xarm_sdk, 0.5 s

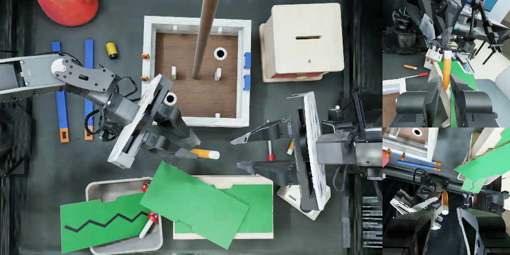R -26 -84 288, -5 79 -62, -97 -19 -16, 29. L -23 -11 253, -48 -80 -36, -87 38 32, 11. Camera -2 3 701, 3 -3 -100, 0 -100 3
right.set_servo_cartesian([-25.9, -83.6, 288.1, -165.1, 50.4, -67.0])
right.set_gripper_position(392)
left.set_servo_cartesian([-22.7, -11.4, 253.0, 138.0, -61.3, -75.3])
left.set_gripper_position(147)

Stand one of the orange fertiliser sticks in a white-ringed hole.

right.set_servo_cartesian([-25.8, -74.7, 290.4, -164.2, 51.7, -66.5])
right.set_gripper_position(510)
left.set_servo_cartesian([-23.7, -10.4, 247.4, 139.2, -60.8, -76.7])
left.set_gripper_position(0)
